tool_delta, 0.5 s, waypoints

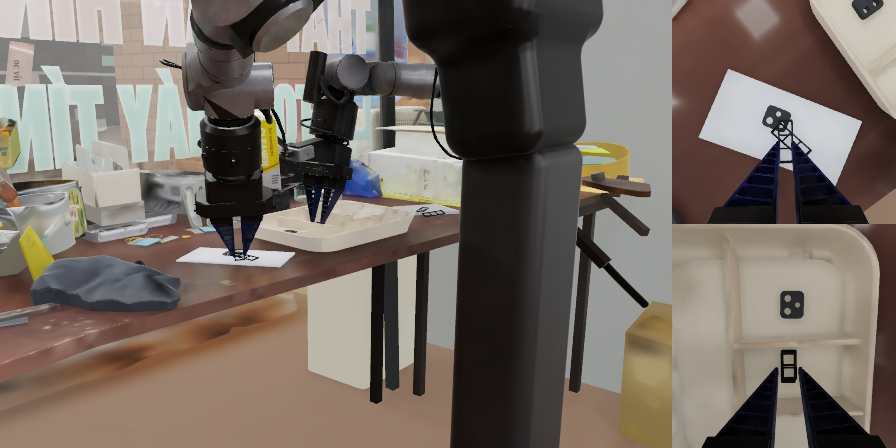R -36 262 1262, -20 96 -21, -74 0 67, 25. L -158 267 1031, -3 92 40, 98 -5 18, 15. Camera 285, 0 21 98, 100 0 0

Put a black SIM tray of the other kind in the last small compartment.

R502499492500500500498 L504504490499499501494
